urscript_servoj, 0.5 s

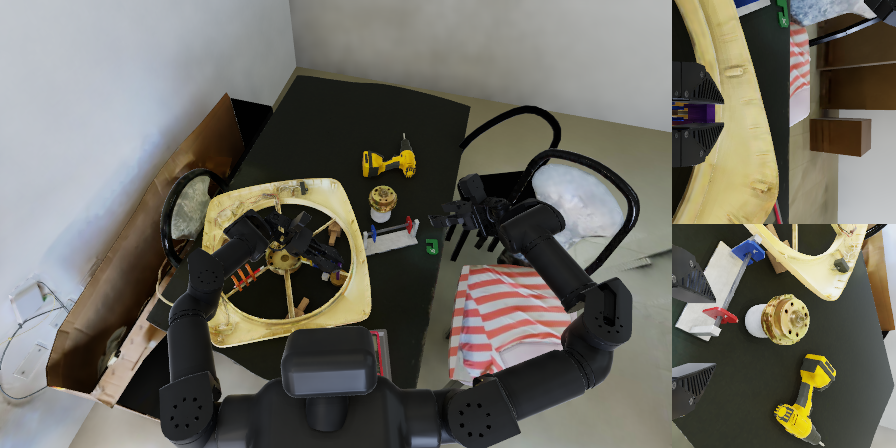R joints -107 -76 106 -93 -77 37 26, 597 -353 205, 56 44 -70, 62 -79 0, 58. L joints -84 20 -114 -47 70 -19 -74, 485 -33 107, -33 -80 -50, -93 37 2, 18. Camera -105 -22 1185, 57 -1 -82, -4 -100 -2
servoj([-1.8759, -1.3206, 1.8463, -1.6220, -1.3507, 0.6503, 0.4599]) # right
rq_move(117) # right
servoj([-1.4604, 0.3531, -1.9845, -0.8165, 1.2244, -0.3254, -1.2831]) # left
rq_move(212) # left

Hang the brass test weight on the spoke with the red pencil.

rq_move(113) # right
servoj([-1.4728, 0.3603, -1.9816, -0.8310, 1.2280, -0.3227, -1.2798]) # left
rq_move(255) # left
